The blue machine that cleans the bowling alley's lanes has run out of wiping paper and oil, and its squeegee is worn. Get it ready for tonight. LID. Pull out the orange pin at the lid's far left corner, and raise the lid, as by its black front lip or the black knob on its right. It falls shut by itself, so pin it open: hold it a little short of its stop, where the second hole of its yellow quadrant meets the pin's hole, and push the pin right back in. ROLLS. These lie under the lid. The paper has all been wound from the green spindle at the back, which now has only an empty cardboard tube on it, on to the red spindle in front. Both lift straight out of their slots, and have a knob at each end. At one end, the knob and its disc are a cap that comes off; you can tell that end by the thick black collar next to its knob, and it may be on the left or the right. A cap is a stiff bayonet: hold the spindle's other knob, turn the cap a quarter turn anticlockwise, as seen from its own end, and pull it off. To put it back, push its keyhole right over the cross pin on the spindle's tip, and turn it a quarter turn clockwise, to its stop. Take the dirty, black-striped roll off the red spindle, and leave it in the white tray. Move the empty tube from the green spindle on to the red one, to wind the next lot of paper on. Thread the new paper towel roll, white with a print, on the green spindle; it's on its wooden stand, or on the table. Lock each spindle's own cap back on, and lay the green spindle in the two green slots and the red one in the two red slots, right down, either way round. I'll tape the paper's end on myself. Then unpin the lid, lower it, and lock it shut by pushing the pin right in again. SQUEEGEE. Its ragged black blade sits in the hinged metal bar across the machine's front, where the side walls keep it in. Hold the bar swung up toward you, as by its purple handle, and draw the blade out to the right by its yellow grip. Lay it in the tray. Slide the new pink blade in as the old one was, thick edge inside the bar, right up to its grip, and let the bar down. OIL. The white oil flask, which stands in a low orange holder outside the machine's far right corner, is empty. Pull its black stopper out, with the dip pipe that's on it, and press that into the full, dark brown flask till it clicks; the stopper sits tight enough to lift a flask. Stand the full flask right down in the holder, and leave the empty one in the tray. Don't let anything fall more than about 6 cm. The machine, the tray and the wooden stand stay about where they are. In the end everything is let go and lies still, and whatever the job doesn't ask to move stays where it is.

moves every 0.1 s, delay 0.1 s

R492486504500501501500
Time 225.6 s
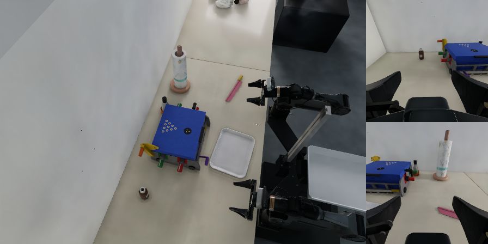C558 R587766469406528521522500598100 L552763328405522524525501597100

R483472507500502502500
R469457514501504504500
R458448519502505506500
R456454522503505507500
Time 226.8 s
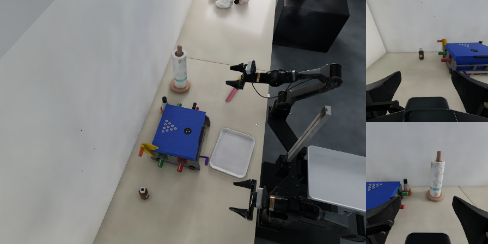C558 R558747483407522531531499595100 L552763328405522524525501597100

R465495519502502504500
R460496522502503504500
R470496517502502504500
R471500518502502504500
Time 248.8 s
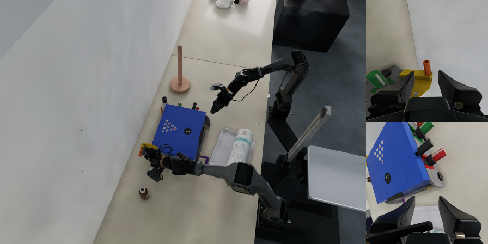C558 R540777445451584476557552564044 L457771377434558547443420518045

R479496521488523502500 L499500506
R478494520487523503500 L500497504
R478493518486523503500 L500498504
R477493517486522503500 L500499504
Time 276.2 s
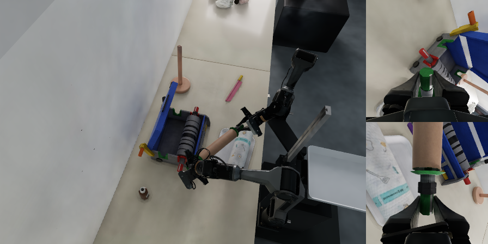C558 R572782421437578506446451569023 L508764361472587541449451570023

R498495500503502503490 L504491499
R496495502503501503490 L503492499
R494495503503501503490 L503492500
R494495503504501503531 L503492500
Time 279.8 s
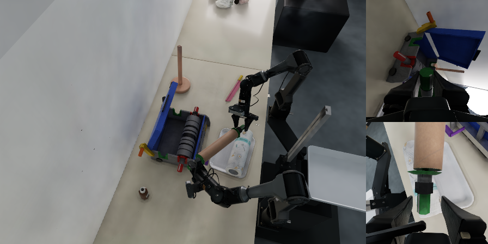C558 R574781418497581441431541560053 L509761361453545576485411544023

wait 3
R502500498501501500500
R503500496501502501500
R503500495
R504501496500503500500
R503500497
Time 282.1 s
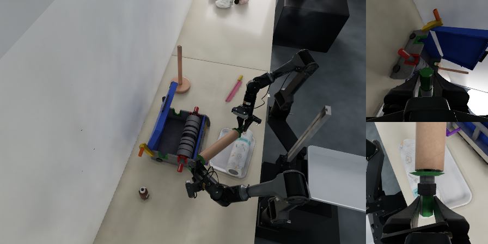C558 R576781417488586450432530567023 L509763361456553573478415548023

R494499503517505518490 L497496498488496493490
R493498503518505518490 L496496497488495493490
R493498503518505518490 L496495497488495493490
R493497503517505519490 L497494498488496493490
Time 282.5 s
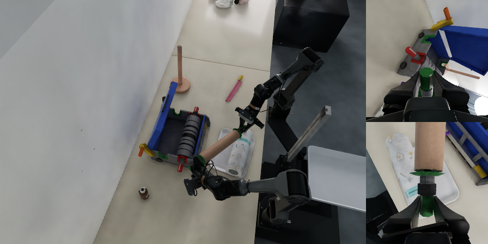C558 R576782417469590471433501574023 L510764361462567563467426559023

R493498503518505518490 L496494498489496493490
R494499504519505518490 L496495497489496493490
R494499505518505517490 L496496497489496492490
R494500506517505516490 L496497498489496493490
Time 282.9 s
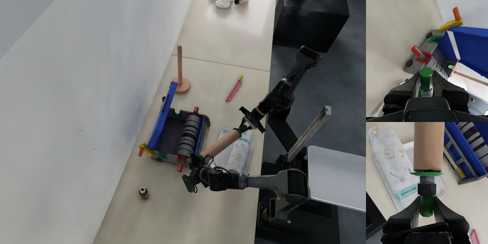C558 R575781418450586490439473575023 L510763361467578553458438566023

R495500506515505513490 L496497498491496494490
R496501507513505512490 L496497498493496496490
R498501507510504509490 L496497498495497497490
R498501507508503507490 L496496499496498499490
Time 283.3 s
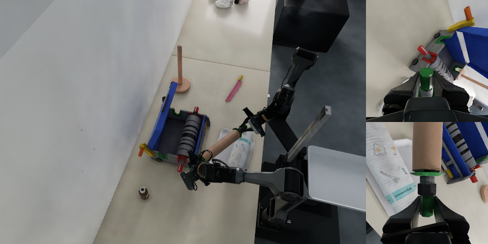C558 R575781419441580502445458572023 L510763360472585545452447570023

R499501507507502505490 L495495500497499500490
R500502508506502504490 L494494500
R502502509506502503490 L494495499498499502490
R503502511505502503490 L494495499
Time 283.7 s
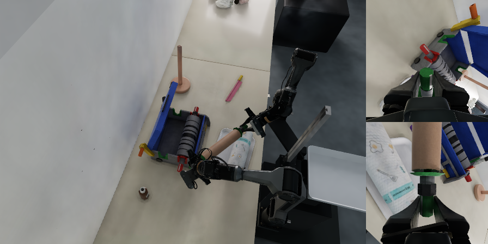C558 R576781419437577506448453571023 L511763361475587543450451571023

R505503512503501502490 L492494498499498503490
R508505514502501500490 L490493496500498505490
R511505518 L489493495500498505490
R512506520503502500490 L488494494500498505490
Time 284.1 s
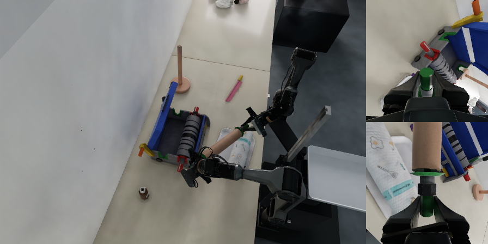C558 R578780420435576505448452571023 L513764362478588543449452572023

R511507520504503500490 L487494493500497506490
R511508521505504499490 L484493491500497507490
R509508521505504499490 L484493491500497507490
R509506519504503500490 L484493492500497507490
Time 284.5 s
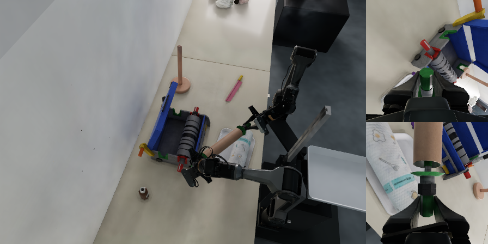C558 R581781423435576504448452570023 L513764362478588543450452572023

R508506517504503500490 L487494494500497506490
R506502512503502500490 L497497500
R504500509 L507502504500502498490
R503500508 L509502505500503497490
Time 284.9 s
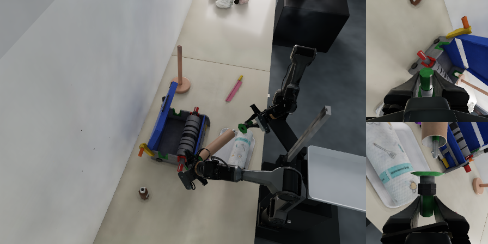C558 R584783427437577508449451570023 L507761359469585542450448569023

R501500506 L509502504500503497490
R500499504 L508502503500502497490
R499499503 L506502503
R498498503 L504501502
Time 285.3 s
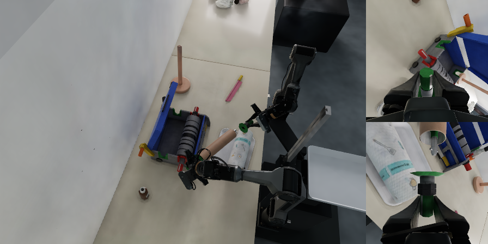C558 R585784428437577508449451570023 L508762360471586542450449570023

R498499504 L502501501
R498499504
R498499503
R498499502
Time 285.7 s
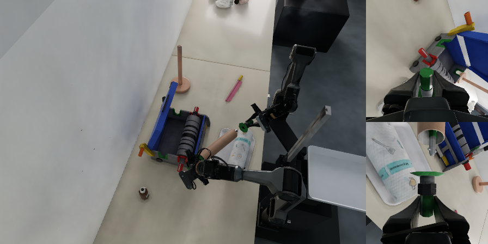C558 R585784429437577509449450570023 L508762360472586542450449570023

hold
hold
hold
R499496507498495497490 L507507501499497497490
R499493515495492493490 L513513502499495495490
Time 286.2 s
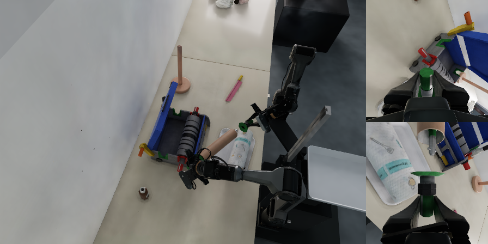C558 R585783429437577509450450571023 L509762360472586542449449570023

R499491521494487490490 L518518502498491492490
R500491522494485488490 L519520500498489491490
R499491519495485489490 L517520499498488492490
R497491510495487493490 L510513499498491496490
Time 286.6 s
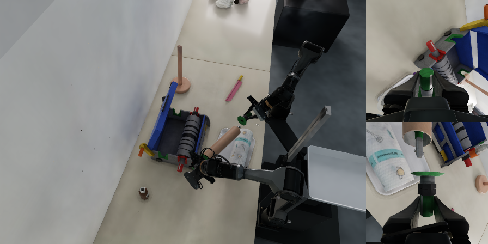C558 R585781441448585501437461567023 L517768361479590538437458565023

R494488507494488494490 L509514499498491496490
R491486503494491498490 L504508499499494498490
R489483508494489496490 L508512499499492496490
R487482513493487494490 L512515499498491495490
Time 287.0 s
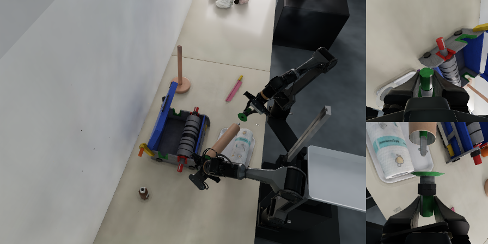C558 R585780444456589494429469563023 L520772362482591536431462561023

R484481516494485492490 L516519500498489493490
R483482513494483492490 L517521499498488492490
R480486510496485495490 L517523499498488492490
R477489508498486497490 L518524499498488492490
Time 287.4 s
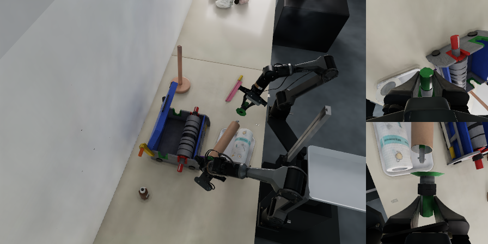C558 R581775450467593483417480553023 L527778362487594533421471553023

R476496501499488500490 L516526500498489493490
R475501497500490501490 L515527500498490493490
R478508491499493501490 L511528499498492495490
R478511487499495501490 L509529499498494496490
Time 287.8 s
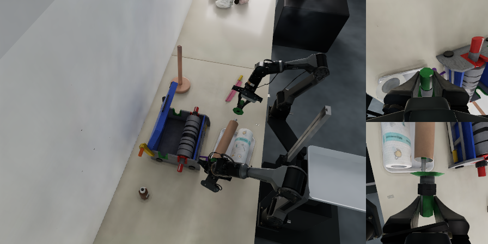C558 R576776451475594479411485542023 L534785362493595530413479545023

R480513482499496502490 L506527499499495497490
R480512479499497502490 L504525499499496498490
R482512477498499501490 L502523499
R484512477497501499490 L501522499
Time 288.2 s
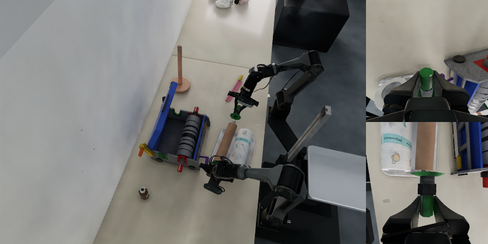C558 R572781445478595478407487535023 L537793362495596528410484540023

R485512476497501498490 L501521499
R485511475496502498490 L501521499
R486513477496502498490 L500521499
R487516480496502498490 L500521498
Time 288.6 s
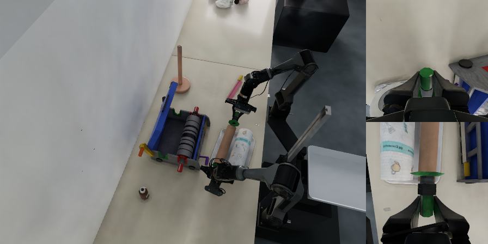C558 R571786439483596476407492535023 L538798362495596528409484539023

R489521486496501497490 L500521498
R490524490496502497490 L501520498
R491521493497501499490 L500515498
R493517496 L499510498
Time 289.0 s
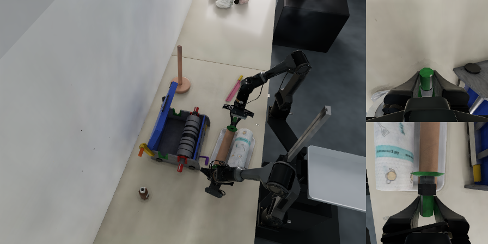C558 R570793435489596474407499537023 L538804362495596529409484539023

R495511497 L499506498
R497510498 L499505498
R498508499 L495504484
R499507499 L490503470
